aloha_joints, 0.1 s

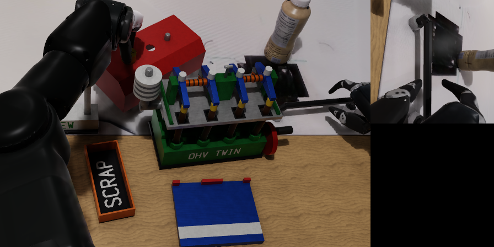R joints -38 -34 28 39 -33 -12 -14, 612 -256 63, 60 44 -67, 70 12 71, 27, tips -1 92 171, -1 139 178, -14 100 120, -32 100 119, -50 103 119. L joints -75 29 -61 46 16 11 -34, 642 172 132, 0 -18 -98, 99 -11 2, 25, tips -1 99 164, -4 142 174, 7 102 116, 26 106 115, 44 111 111. Camera 6 217 759, 60 -17 -78, -7 -98 16
[-1.314, 0.509, -1.061, 0.807, 0.278, 0.194, -0.597, 0.26, -0.001, 0.099, 0.164, -0.004, 0.142, 0.174, 0.007, 0.102, 0.116, 0.026, 0.106, 0.115, 0.044, 0.111, 0.111, -0.664, -0.585, 0.484, 0.681, -0.575, -0.216, -0.245, 0.27, -0.001, 0.092, 0.171, -0.001, 0.139, 0.178, -0.014, 0.100, 0.120, -0.032, 0.100, 0.119, -0.050, 0.103, 0.119]

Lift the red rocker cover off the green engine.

[-1.284, 0.481, -1.067, 0.834, 0.285, 0.204, -0.569, 0.00, -0.001, 0.099, 0.164, -0.004, 0.142, 0.174, 0.007, 0.102, 0.116, 0.026, 0.106, 0.115, 0.044, 0.111, 0.111, -0.664, -0.585, 0.484, 0.681, -0.575, -0.216, -0.245, 0.32, -0.001, 0.092, 0.171, -0.001, 0.139, 0.178, -0.014, 0.100, 0.120, -0.032, 0.100, 0.119, -0.050, 0.103, 0.119]
